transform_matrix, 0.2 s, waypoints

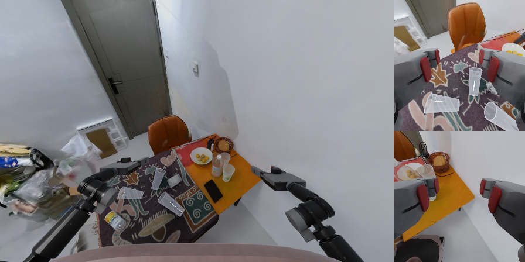R 536 -421 245, 74 -2 -67, -2 -100 1, 106. L 609 394 237, 74 -2 -68, -1 -100 2, 105. Base. Camera 77 -1 1001, 73 0 -68, 0 -100 0
right matrix: 0.667 -0.019 0.745 0.536 -0.007 -1.000 -0.019 -0.421 0.745 0.007 -0.667 0.245; gripper: 0.106
left matrix: 0.677 -0.009 0.736 0.609 0.011 -1.000 -0.022 0.394 0.736 0.023 -0.676 0.237; gripper: 0.105
base: 0.000 0.000 0.000

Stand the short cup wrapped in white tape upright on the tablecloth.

right matrix: 0.667 -0.019 0.745 0.536 -0.007 -1.000 -0.019 -0.421 0.745 0.008 -0.667 0.245
left matrix: 0.677 -0.008 0.736 0.609 0.011 -1.000 -0.022 0.394 0.736 0.023 -0.677 0.237
base: 0.010 0.003 -0.012
